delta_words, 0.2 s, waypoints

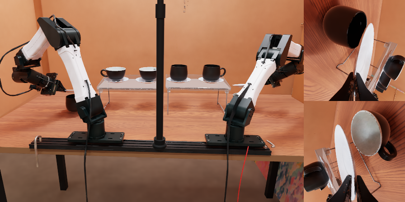R 539 295 1208, -60 57 57, 32 82 -47, 5. L -416 305 1111, 49 54 69, 16 -83 53, 4. Camera 443, 0 31 95, 100 0 0

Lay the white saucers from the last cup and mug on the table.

R left 9 up 59 near 16 tipaway 8 cw 1 close 5 L left 2 up 35 near 13 tipaway 5 cw 2 tipleft 6 close 4
